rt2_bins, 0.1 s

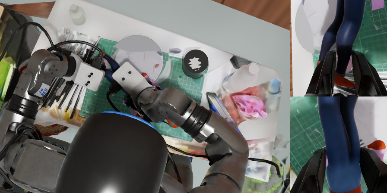R 215 59 53, 23 43 -87, 89 -46 1, 38. L 237 152 61, 27 -54 -79, -92 10 -38, 19. Camera 66 -20 942, 16 5 -99, 31 -95 0

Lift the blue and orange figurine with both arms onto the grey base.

0 132 130 128 128 128 128 172 132 130 128 128 128 128 238
